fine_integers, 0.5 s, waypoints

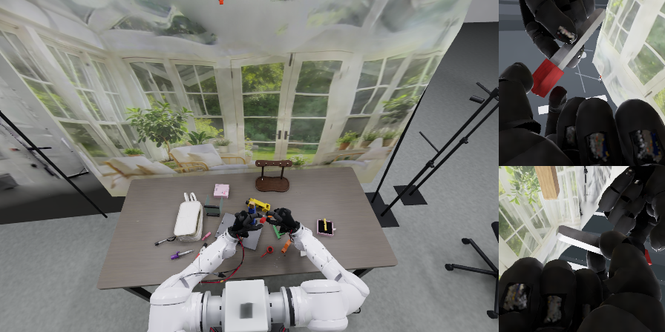R 400 -105 292, -4 100 2, -59 -1 -81, 5, tips -8 -143 201, 0 -147 190, -10 -118 108, 4 -116 106, 15 -113 97. L 372 -78 309, -19 -97 14, 61 0 79, 30, tips -18 138 198, -5 164 187, -8 128 111, 4 125 96, 20 119 86. Camera -103 -8 1268, 65 -3 -76, -5 -100 -1
39969,-10500,29188,-15077,4637,5278,508,-823,-14269,20129,-21,-14697,19027,-973,-11761,10803,419,-11554,10648,1517,-11271,9654,37234,-7802,30902,14289,3289,-6794,2987,-1773,13794,19843,-517,16398,18687,-792,12845,11118,433,12488,9632,2028,11871,8621

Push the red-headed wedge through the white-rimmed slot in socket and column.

39968,-10503,29185,-15081,4630,5281,0,-835,-14281,20126,-23,-14706,19034,-969,-11758,10807,422,-11552,10652,1509,-11276,9642,37010,-8530,30994,14318,3226,-6747,2186,-1391,14123,19721,-321,15963,18431,-801,12849,11108,433,12488,9632,2028,11871,8621
